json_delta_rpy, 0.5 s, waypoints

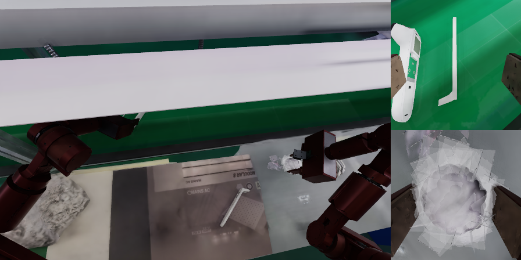R 383 -430 52, 9 16 -98, 88 -48 0, 52. L 626 123 79, 53 -37 -77, -57 -82 0, 74. Base. Head -10 64. Camera 273 -14 655, 42 -15 -89, -17 -98 8

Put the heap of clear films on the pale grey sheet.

{"right": {"position": {"x": -5.3, "y": -7.2, "z": -4.0}, "grip": 0.14}, "left": {"position": {"x": -0.3, "y": -0.5, "z": -0.3}, "rotation": {"roll": 0.1, "pitch": -0.2, "yaw": -0.1}}, "head": {"pan": 0.1, "tilt": -0.2}}
